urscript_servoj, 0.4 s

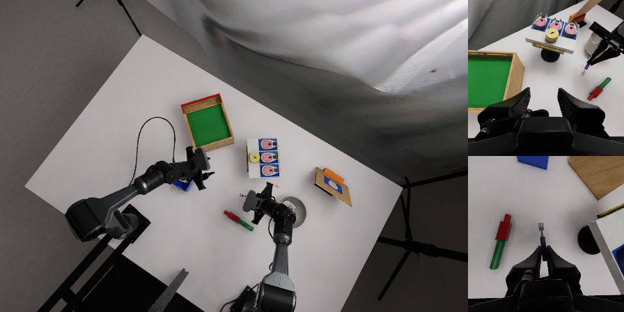R joints 17 112 -73 35 49 -106, 354 -80 81, 1 45 -89, 98 18 10, 9. L joints -12 92 -55 -31 25 45, 360 133 161, 50 -39 -77, -62 -78 0, 50. Camera 276 -30 1187, 16 10 -98, 54 -84 0
servoj([0.2974, 1.9557, -1.2759, 0.6033, 0.8508, -1.8461]) # right
rq_move(233) # right
servoj([-0.2079, 1.6105, -0.9536, -0.5468, 0.4346, 0.7792]) # left
rq_move(126) # left

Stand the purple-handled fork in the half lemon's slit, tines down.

servoj([0.5370, 1.9267, -1.7032, -0.0546, 1.0710, -1.7691]) # right
rq_move(255) # right
servoj([-0.2043, 1.5889, -0.9404, -0.5427, 0.4394, 0.7819]) # left
rq_move(124) # left
